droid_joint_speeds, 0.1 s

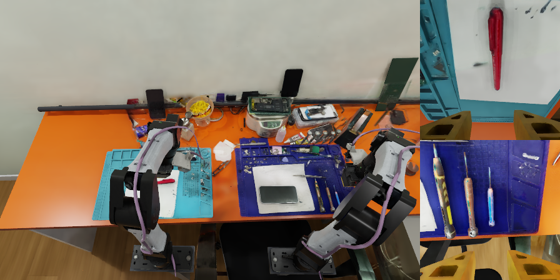R joints -38 95 75 -71 0 -38, 227 -409 125, -1 1 -100, 0 -100 -1, 23. L joints -6 95 71 -69 -19 78, 282 254 116, -2 33 -94, -100 -9 -1, 31. Camera -114 48 937, 53 3 -84, 2 -100 -2

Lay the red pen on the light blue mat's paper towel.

[0.00, 0.00, 0.00, 0.00, 0.00, 0.00, 0.75, 0.01, 0.02, 0.02, -0.01, 0.00, 0.03, 0.66]
